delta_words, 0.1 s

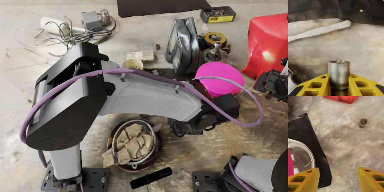R 402 414 330, 19 83 52, 87 10 -48, 49. L 109 494 252, -2 91 41, 100 5 -7, 20. Camera 548, -2 80 60, 100 2 0

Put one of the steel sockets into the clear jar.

R right 38 down 29 away 17 tipaway 2 cw 5 tipright 5 open 1 L right 29 down 17 away 16 tipaway 5 tipright 3 close 20
